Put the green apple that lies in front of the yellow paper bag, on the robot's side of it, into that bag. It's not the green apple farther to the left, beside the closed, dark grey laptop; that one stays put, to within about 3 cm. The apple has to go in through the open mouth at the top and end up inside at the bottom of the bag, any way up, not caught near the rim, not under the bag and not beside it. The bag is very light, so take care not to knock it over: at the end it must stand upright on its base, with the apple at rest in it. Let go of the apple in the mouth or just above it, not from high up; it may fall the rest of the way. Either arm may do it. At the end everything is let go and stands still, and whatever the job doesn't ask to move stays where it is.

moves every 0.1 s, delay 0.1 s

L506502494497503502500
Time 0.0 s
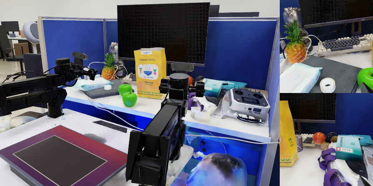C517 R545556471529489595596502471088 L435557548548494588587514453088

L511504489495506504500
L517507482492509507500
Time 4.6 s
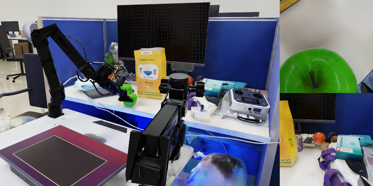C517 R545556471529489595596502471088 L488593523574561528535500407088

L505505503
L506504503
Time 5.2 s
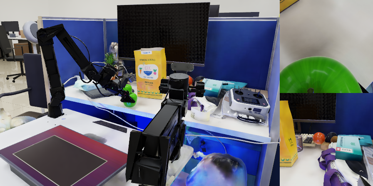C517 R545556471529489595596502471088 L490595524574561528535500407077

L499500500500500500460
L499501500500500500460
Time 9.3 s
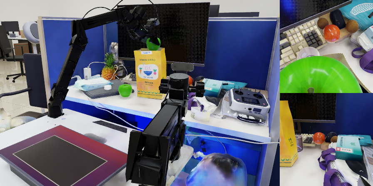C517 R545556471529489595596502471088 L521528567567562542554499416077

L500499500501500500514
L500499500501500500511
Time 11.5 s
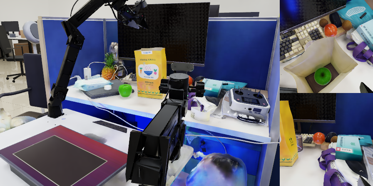C517 R545556471529489595596502471088 L505506557567561543554500416086

hold
hold
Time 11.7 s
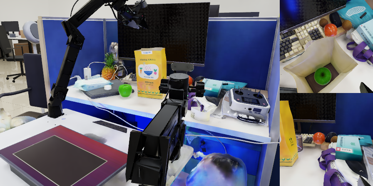C517 R545556471529489595596502471088 L505506557567561543554500416086

hold
hold
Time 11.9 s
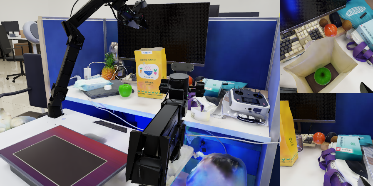C517 R545556471529489595596502471088 L505506557567561543554500416086

hold
hold
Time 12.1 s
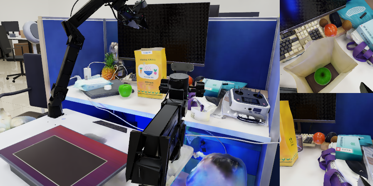C517 R545556471529489595596502471088 L505506557567561543554500416086

hold
hold
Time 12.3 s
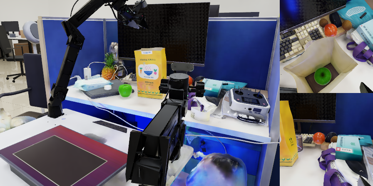C517 R545556471529489595596502471088 L505506557567561543554500416086

done
